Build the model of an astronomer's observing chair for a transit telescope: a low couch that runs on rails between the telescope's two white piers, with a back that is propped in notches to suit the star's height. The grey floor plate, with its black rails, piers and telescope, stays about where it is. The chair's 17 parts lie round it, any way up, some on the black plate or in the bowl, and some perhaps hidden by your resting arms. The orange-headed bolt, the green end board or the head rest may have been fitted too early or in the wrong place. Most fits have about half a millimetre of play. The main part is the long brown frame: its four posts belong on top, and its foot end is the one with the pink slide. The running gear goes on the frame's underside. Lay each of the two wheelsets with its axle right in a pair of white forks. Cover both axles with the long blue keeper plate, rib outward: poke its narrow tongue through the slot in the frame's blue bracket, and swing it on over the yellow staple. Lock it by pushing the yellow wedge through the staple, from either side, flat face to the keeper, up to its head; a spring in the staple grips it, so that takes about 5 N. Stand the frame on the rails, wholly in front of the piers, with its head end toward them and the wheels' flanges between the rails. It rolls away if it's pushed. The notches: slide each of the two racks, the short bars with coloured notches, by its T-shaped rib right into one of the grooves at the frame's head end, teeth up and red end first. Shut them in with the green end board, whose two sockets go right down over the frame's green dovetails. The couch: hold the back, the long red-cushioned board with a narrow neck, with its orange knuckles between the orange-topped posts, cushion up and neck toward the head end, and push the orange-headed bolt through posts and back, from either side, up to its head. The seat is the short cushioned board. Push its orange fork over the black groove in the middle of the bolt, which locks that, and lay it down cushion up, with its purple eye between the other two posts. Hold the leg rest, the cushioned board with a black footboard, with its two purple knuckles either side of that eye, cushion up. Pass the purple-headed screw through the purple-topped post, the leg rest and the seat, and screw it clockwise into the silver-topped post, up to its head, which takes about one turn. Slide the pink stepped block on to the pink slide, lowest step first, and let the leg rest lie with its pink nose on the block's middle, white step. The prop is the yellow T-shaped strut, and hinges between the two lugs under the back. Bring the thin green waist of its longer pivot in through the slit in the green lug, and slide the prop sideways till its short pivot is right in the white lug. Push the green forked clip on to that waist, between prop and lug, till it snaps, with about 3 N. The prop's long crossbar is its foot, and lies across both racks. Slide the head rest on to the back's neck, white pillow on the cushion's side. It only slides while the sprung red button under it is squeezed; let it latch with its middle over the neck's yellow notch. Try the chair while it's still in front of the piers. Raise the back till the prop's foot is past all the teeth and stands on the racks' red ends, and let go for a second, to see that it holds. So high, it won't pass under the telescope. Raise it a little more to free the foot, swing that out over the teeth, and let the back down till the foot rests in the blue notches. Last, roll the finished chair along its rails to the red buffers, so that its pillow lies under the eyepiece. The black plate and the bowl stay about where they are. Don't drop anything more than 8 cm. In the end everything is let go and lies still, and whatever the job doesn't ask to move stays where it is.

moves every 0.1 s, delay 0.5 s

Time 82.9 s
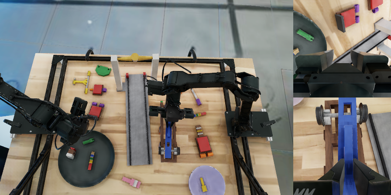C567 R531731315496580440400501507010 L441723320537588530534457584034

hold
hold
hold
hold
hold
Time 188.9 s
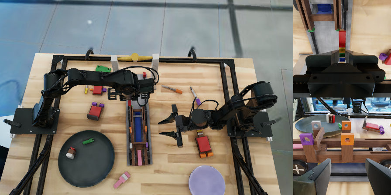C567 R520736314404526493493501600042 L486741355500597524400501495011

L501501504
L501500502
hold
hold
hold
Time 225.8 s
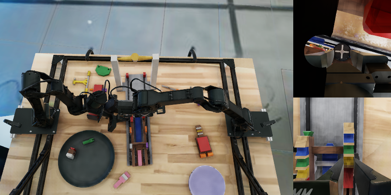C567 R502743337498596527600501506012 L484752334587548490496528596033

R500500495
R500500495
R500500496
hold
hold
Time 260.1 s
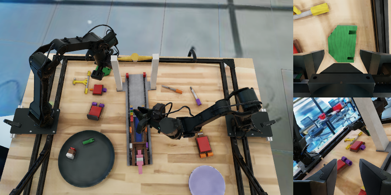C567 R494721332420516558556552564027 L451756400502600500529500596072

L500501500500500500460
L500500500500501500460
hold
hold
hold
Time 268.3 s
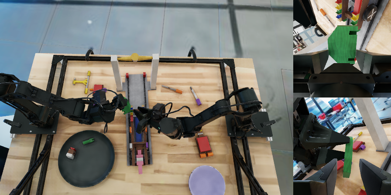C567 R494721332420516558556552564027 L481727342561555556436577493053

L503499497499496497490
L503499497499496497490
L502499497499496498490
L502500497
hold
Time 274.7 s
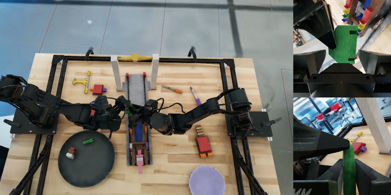C567 R486724337421517559557554562013 L484726339557553562443580484066

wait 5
R501499501502496498490 L497497496
R502499503504493496490 L494494493
R502498503505492495490 L493493491
R502496503505492496490 L493493492
R503495504505492495490 L493492491501501500500
R503496503504493496490 L493493492
R502495504504493496490 L494492492502502501500
R503495504504492495490 L493492491504503502500
R503494504504492496490 L494492492504503502500
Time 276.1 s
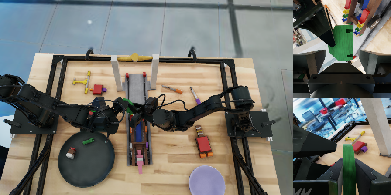C567 R487723338417519552554547570013 L481724337557553562443580484066

R503496503504493496490 L497491493505504502500
R503496504505492495490 L500488493506505503500
R503496503504492495490 L501488494507505503500
R504497505504492496490 L502488494506505502500
R504498505505492496490 L503488493507506502500
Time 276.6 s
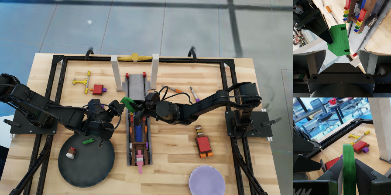C567 R488721340412523541547538580013 L478719332559551562441580490066

R503498505505492496490 L503488494506505502500
R503501504505492495490 L503489493506505502500
R504502504504492495490 L504488493506505502500
R504502505504493495490 L503489493506505503500
R503504505504493496490 L504490493506505503500
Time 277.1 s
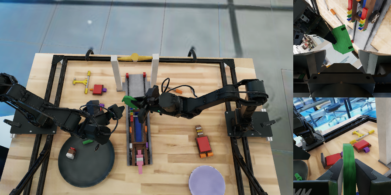C567 R490720342409528530538529588013 L478714329563547562437578504066

R503505504505492496490 L505490492506506503500
R502504503504493496490 L505490492506506502500
R502505503504494496490 L506491492507506502506
R502505503504494496490 L507492491507506503506
R502504503503494497490 L506491492506505503500
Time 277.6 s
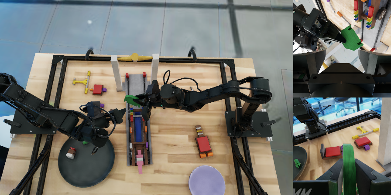C567 R492721344408534520528520594013 L480708325567544560436575517066

R502506503503494497490 L507492491507506503500
R502505502503495497490 L507493491508507503500
R502505502503495497490 L507495490508506503500
R501504503503496498490 L507495491507506502500
R501505502503496498490 L507497491507506503500
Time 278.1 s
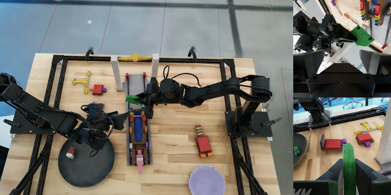C567 R493724345409539511517513598013 L483703321572540558436569532071

R501505502502496498490 L506498491508506503500
R500504501502496498490 L505499493506505502500
R500504501502497498490 L505501493505505502500
R501503501502497498490 L504500493506505503500
R501504500501497498490 L503501493506504503500
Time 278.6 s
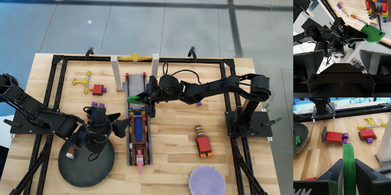C567 R494727346410543506510507599013 L486701317576535554437561548071

R500503500501497499490 L504501494505504502500
R500502501502497499490 L504501495504504502500
R500502501502498499490 L503501496504503502500
R500502501 L502501497503502501500
R500502500501498499490 L502501497503502501500
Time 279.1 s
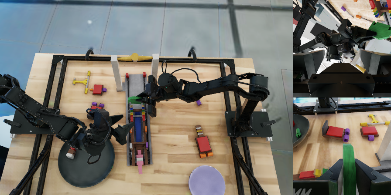C567 R495729346411546501504505600013 L488700313580533551440553560071

R500501500 L502500496503503501500
R500502501501498498490 L502500495504503502500
R500501501501498498490 L502501496504503502500
R500502500501497499490 L503500496504503502500
R500502501501498499490 L503500495504503502500
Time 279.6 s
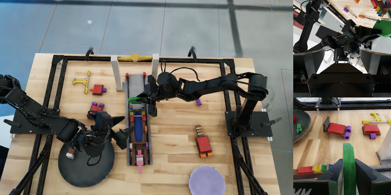C567 R495730347412548499501502600013 L490700311582531548442549565071

R500502500502498499490 L503499495504503501500
R500502501 L502500495504503501500
R500502500501498499490 L501500498502502501500
hold
hold
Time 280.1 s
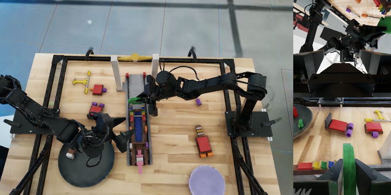C567 R495731347413550496496501600013 L491700309583531546445543572071

hold
R499498500
hold
hold
hold
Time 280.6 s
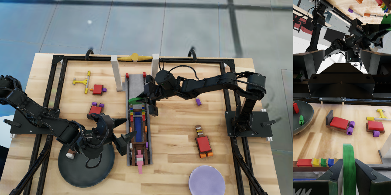C567 R495732347414551495494500600013 L491699307585530544447540575071

hold
R500504499500500502490
R499508499500500504490
R500511499
R501509499
R501507498
R500503500
hold
R500503500
R500504499
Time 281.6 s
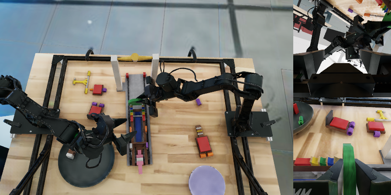C567 R495735347413548495494499600013 L491699307585530544447540575071

R500504499
R500505501
R501506500
R501507499
R501506500
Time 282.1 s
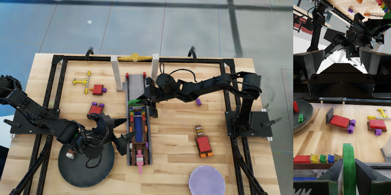C567 R495736346412548495494499600013 L491699307585530544447540575071

R501505500
R502504499
R502504499
R502505500
R502505500
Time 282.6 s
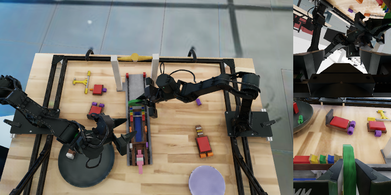C567 R494736346412547495494499600013 L491699307585530544447540575071

R501504499
R501505500
R502505499
R501504500
R501505500
R501504500
R501504500
R502505500
R502505500
R501504500
R501504499
R502505499
R502502500
R501499500
R501496500500500500490
R499492501
R500494501
R500498500
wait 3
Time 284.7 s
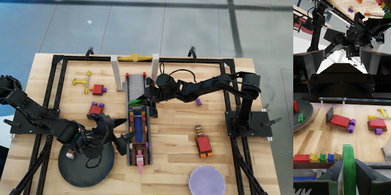C567 R495736346412548495494499600013 L491699307585530544447540575071

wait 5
R500501500
R500502499500500501490
hold
hold
R501503500
R500504500
R500504499
R500504499
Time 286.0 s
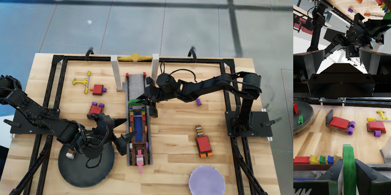C567 R495736346412547495494499600013 L491699307585530544447540575071

R500504500
R499503500
hold
hold
hold
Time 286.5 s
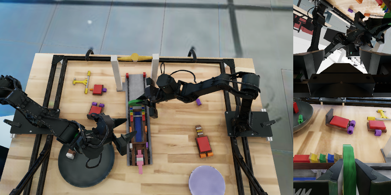C567 R495737346412547495494499600013 L491699307585530544447540575071

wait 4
R500502500
R500504500
R500504500
R500505500
R500507500
R501506500
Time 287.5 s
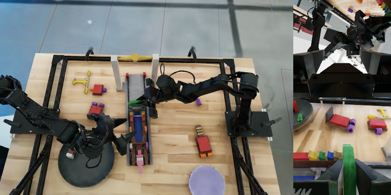C567 R495738346412547495494499600013 L491699307585530544447540575071

R500504499
R501504499
R501504500
R500503499
R500503499
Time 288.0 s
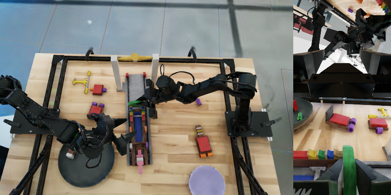C567 R494740346411546495494499600012 L491699307585530544447540575071

R501503500
R501502499
R500503499
R501504500
R501502500
R501503500
R501503500
R500502499
R501503500
hold
R501503499
R500501500
R500499500500500500490
R500500499500500500514
R500501500500500500512
R500501499500500500510
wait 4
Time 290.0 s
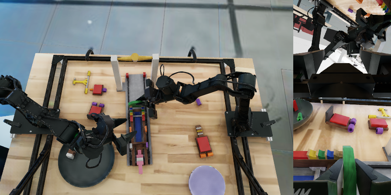C567 R494740346411546495494498600023 L491699307585530544447540575071

hold
R501501501
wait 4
R511494501
R522489502
R525490500502497497500
R523493496505494495500
R525496487508491492500
R528500479510488490500
R518500485506492494500
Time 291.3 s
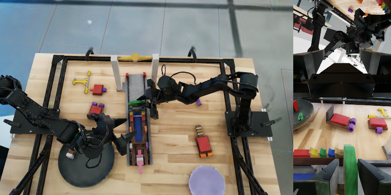C567 R498738346411546496494499600023 L491699307585530544447540575071

R518501485505493495505
R523501480506492495505
R525502478507491494500
R526502478506491494507
R527502477506491494507
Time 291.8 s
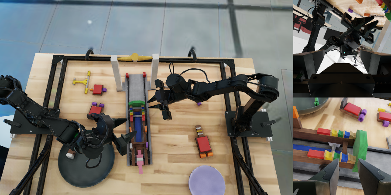C567 R510736340419557488478489597023 L491699307585530544447540575071

R529504475506490494505
R518502485504494496500
R518502485504494496507
R523502481505492496507
R530504476505491494500
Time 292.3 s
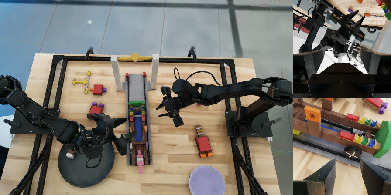C567 R523736330427566483463483592033 L491699307585530544447540575071

R518502485503494497500
R519502485504493496506
R525503482505491495506
R528503478505489495500
R529504479505489495507
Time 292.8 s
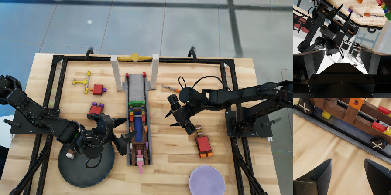C567 R534737320435573479449479584040 L491699307585530544447540575071

R530503479506488494507
R525504483505490495500
R525503484506488495507
R530504483506485494507
R521503489504490495500
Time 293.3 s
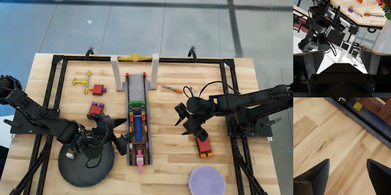C567 R546738311444579475436478574048 L491699307585530544447540575071

R517502492504490496507
R521502490505486495506
R524504491506482494510
R521504494506483494507
R517504498506483494510
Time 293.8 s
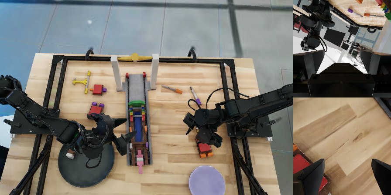C567 R559740303458587472420479556058 L491699307585530544447540575071

R515505500505482493506
R511505503505482493505
R509505504504482494500
R504502502502489497500
R502502502502490497500
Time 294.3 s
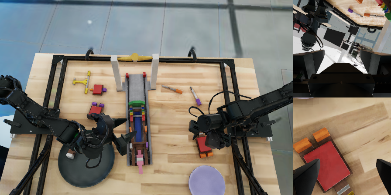C567 R569742300475593472406484531072 L491699307585530544447540575071

R501503503502490496500
R502504504502488496500
R501504503502489496500
R500504502502490496500
R500504502502489496500
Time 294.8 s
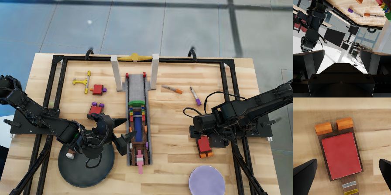C567 R573743302490596472401492507076 L491699307585530544447540575071

R500503502501491497500
R500501502501496499500
hold
hold
hold
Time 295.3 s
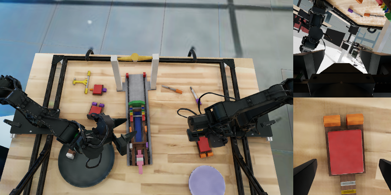C567 R573745303503597475401499487076 L491699307585530544447540575071

hold
R500507498
R500513496
R500514496
R500508498499500500500
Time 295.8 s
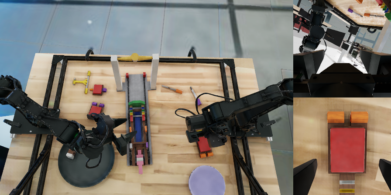C567 R573746304505597476401500483076 L491699307585530544447540575071

R500506498
R501507498
R500506498
R500505499
R500505499
R500505498
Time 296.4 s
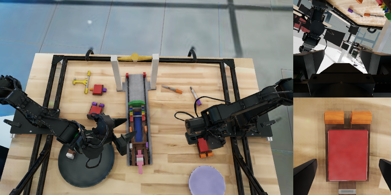C567 R573750303505597475401500483076 L491699307585530544447540575071

R500505498
R501504499
R500502500500500500460
R499500500500500500460
R500500500500500500460
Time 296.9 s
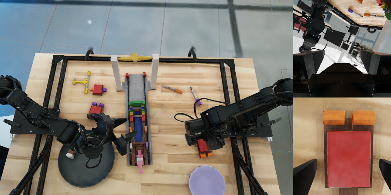C567 R573753302505597475401500483076 L491699307585530544447540575071

R500500500500500500460
R500500500500500500460
R500501500500500500460
hold
hold
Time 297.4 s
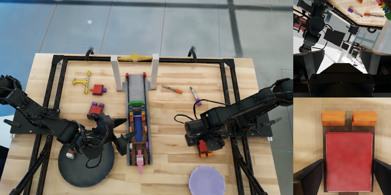C567 R573754302505597475401500483059 L491699307585530544447540575071

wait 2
R501489500
R500478500
R493478499493505501490
R488485499487510501490
R478487498484513502490
R473487498484513502490
R467486498484512503490
